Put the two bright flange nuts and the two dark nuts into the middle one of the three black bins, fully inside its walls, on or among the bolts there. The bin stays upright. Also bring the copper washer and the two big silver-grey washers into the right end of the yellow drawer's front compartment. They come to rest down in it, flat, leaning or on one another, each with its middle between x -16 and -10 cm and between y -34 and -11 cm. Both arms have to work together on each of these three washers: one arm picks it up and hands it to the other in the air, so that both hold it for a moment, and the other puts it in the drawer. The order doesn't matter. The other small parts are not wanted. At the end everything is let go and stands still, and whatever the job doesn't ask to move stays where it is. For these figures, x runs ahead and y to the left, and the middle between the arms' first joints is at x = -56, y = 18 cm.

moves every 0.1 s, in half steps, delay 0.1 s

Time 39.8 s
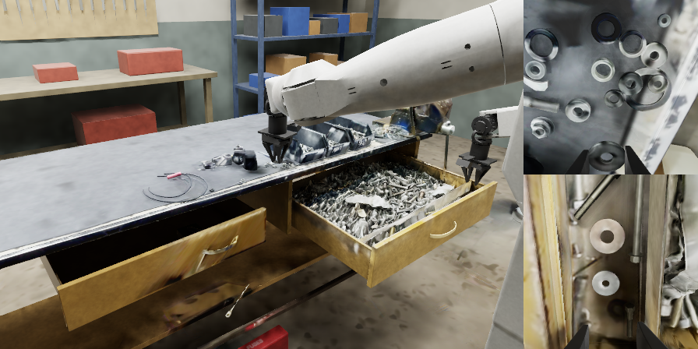C524 R695653567500600499442501582029e774569498 L518619532500600501580501440021e534549426

hold
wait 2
R493472495499498506508 L515486493504498489500
R486446492498496513508 L530472486508498478500
R470434483496492521505 L539474479509498472500
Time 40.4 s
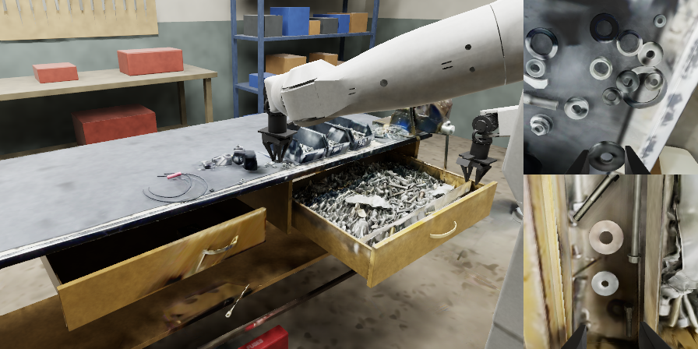C524 R692649565495600498442499581035e775567497 L521615532507600504581497441021e533549423

R467438486497490525500 L540488474507498474500
R459448477495490529500 L550500472507498472500
R453456468495490529500 L556504473507498472500
R450464463495490527500 L556504475509498472500
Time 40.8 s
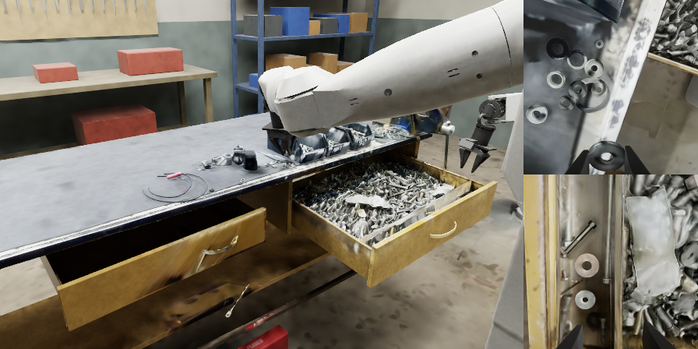C524 R684637563475597496439488578036e779564496 L529611528525596511580486442021e531552416

R447464465493490528500 L555504478509498472500
R443464468493490530500 L555506478509498472500
R440464471496490531500 L555508478507498474500
R438470463494490532500 L557508479507498474500
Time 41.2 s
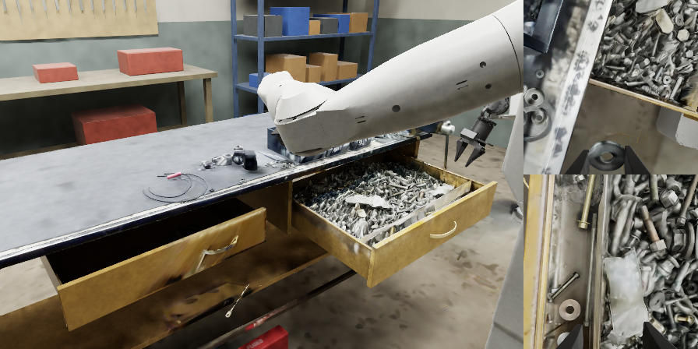C524 R674629558457590491437477574036e780566493 L540609525543589517577474442021e531558409

R438472461494490532500 L558508481509498474500
R436472463494490532500 L556508483509498472500
R435470467496490531500 L558510481509498472500
R433472468496492531500 L558510483509498472500
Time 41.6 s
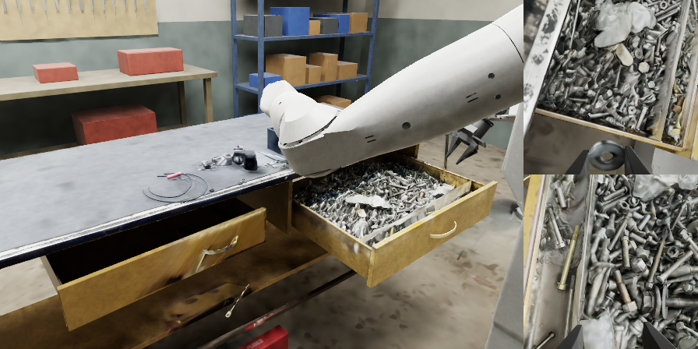C524 R663625552442580485438468571036e778570490 L549608523556579524573466441021e533564403

R433472468494492532500 L560508483509498472500
R431470468494490532500 L558510483509498474500
R431470470496490531500 L560510485509498474500
R431472470496490531500 L561510487507498472500
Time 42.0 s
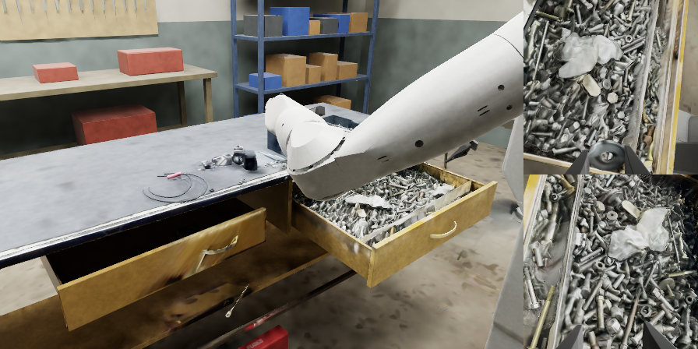C524 R649619545426563477442456568036e773578486 L560608520571564531566456439021e538572397

R431474470494492534500 L561510489509498472500
R432476472494492534500 L566510492509498472500e524532477
R432476472496492531500 L568508491509498472500e525532479
R431478470496490531500 L561508491509500472500
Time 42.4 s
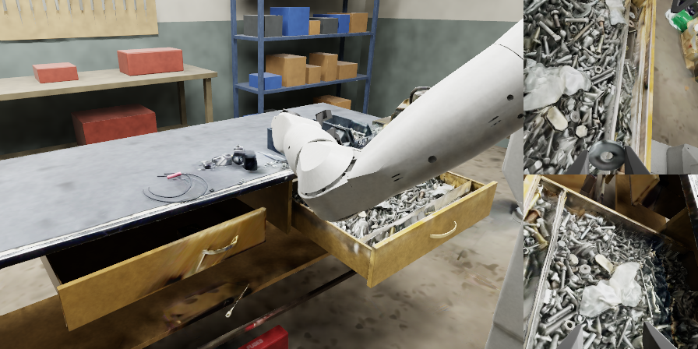C524 R638615539417547471447447567036e766585484 L570608519580549535559448438021e542578393

R431474470496490533500 L558506493511498472500
R432478472494492532500 L564508494509498472500
R431480470494492532500 L566510494509498472500
R429482470496492531500 L565508498509498472500
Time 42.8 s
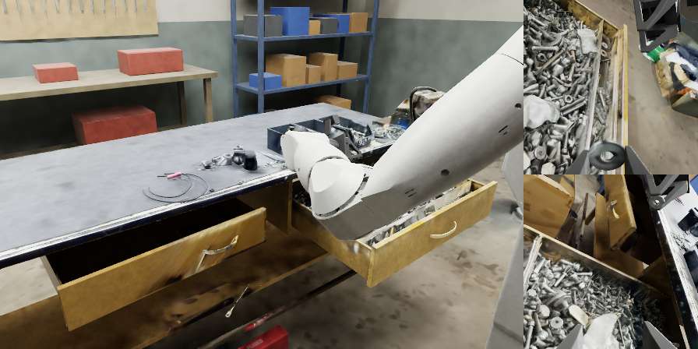C524 R624612532410525464456438565036e755593480 L581608517587529539548442434021e549585390

R432482472496492531500 L562506503509498472500
R454486484496494521500 L541506502505498483500
R461488489497496517500 L537504503505498485500
R461488487497496519500 L534502506507498484500
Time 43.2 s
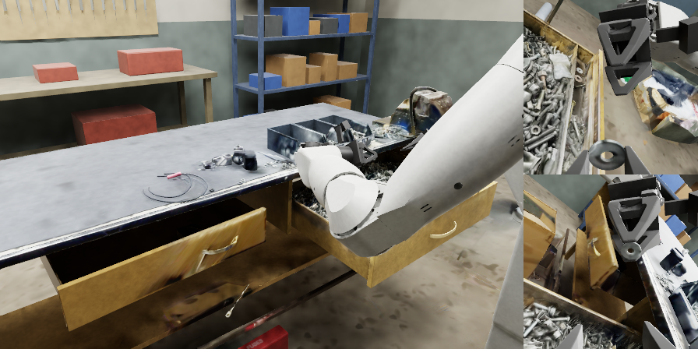C524 R614610527409509459464433565036e745599478 L591608517590514540540440431021e556591389

R463490487497496519500 L530500507507498482500
R469490487497496515500 L527506503504498487500
R473494489499496506500 L527504503502500489500
R479494494 L521504504501500494500
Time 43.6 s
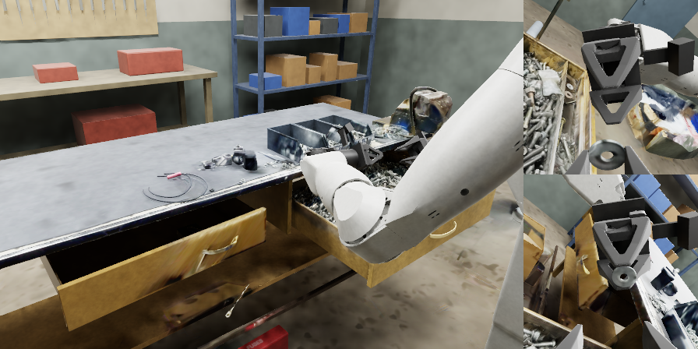C524 R608610524410501457468431566036e740602477 L596609518591506542536439430021e560594389

R481492495 L518502507501498494500
R485494495 L520500507503498493500
R482496493 L519502505
R482496493e482508491 L519504505
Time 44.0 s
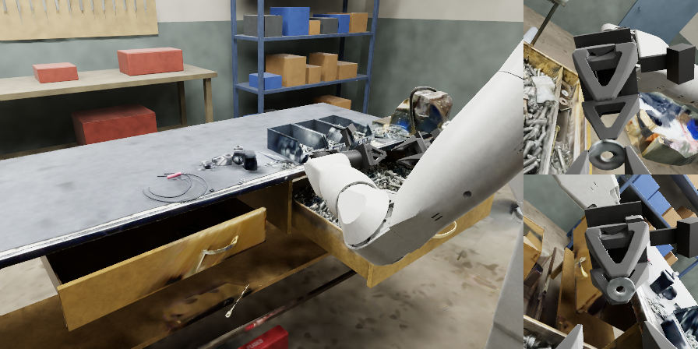C524 R606609524410501457468431565036e738602477 L598608519591503542535439429021e562595390

R483494495 L517504505501498496500
R487494496 L513502504
R494496499 L508504500
L502504502
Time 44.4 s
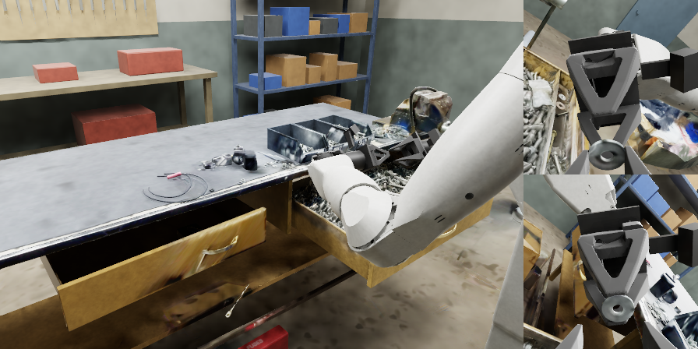C524 R603609523410500457469431565036e735604475 L600608520591501542534439429021e563596390

hold
hold
hold
hold
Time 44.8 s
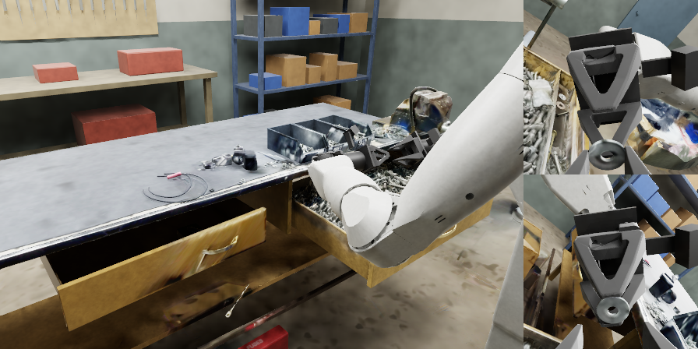C524 R603608523410500457469431565036e735604476 L600609520590500543534438429021e563596390

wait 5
R493500495
R486500492
R482498489
R482496491
R484496493
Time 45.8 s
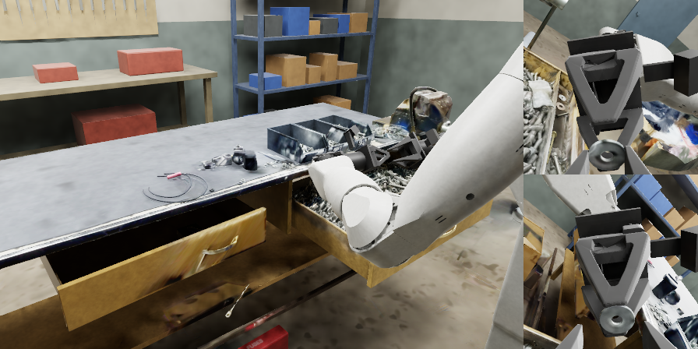C524 R601609521410501456468431565036e733604475 L600609520590500543534438429021e564596390

R485496495
R484498493
R489498494
R493496497498502502495
